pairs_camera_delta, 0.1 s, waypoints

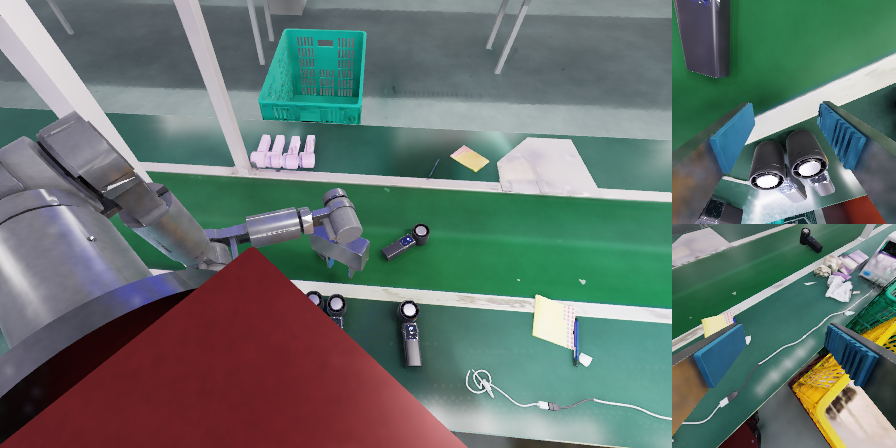R 660 339 547, 55 -4 84, 70 57 -43, 74. L 14 122 889, 5 57 82, 87 37 -31, 57. Base. Head 43 56. Camera 881, -1 -57 -82

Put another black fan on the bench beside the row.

R: position x=+0 y=+0 z=+0 | L: position x=-2 y=-54 z=+41 rotation rx=+4.4 ry=+6.6 rz=+6.3 grip=+1 | base forward=+0 left=+0 turn_left=+0.0 | head pan=-0.5 tilt=-0.1
